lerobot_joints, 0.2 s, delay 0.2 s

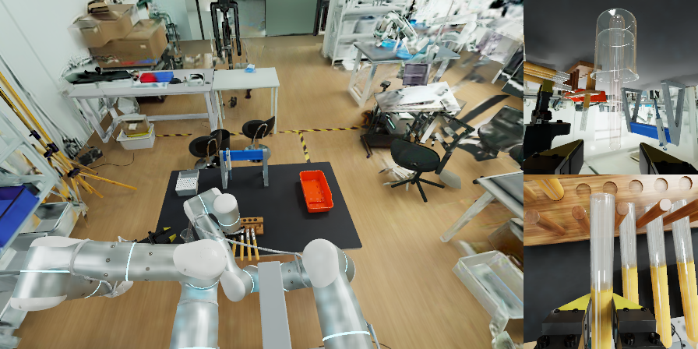R joints 51 82 -35 77 -43 199 -55, 530 132 64, 5 -1 -100, -15 -99 0, 18. L joints 109 93 68 108 -36 19 -108, 553 446 160, 57 -81 -14, 82 57 0, 44. Camera -112 23 1243, 69 -5 -72, -8 -100 -1
{"right_j1.pos": 50.9, "right_j2.pos": 82.4, "right_j3.pos": -34.9, "right_j4.pos": 77.5, "right_j5.pos": -42.8, "right_j6.pos": 199.1, "right_j7.pos": -54.8, "right_grip.pos": 21, "left_j1.pos": 109.3, "left_j2.pos": 93.1, "left_j3.pos": 68.0, "left_j4.pos": 108.1, "left_j5.pos": -35.7, "left_j6.pos": 18.7, "left_j7.pos": -108.4, "left_grip.pos": 52}

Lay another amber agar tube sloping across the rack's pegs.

{"right_j1.pos": 48.8, "right_j2.pos": 82.6, "right_j3.pos": -33.0, "right_j4.pos": 74.6, "right_j5.pos": -41.2, "right_j6.pos": 195.2, "right_j7.pos": -53.3, "right_grip.pos": 0, "left_j1.pos": 109.3, "left_j2.pos": 93.1, "left_j3.pos": 68.0, "left_j4.pos": 108.1, "left_j5.pos": -35.7, "left_j6.pos": 18.7, "left_j7.pos": -108.4, "left_grip.pos": 53}
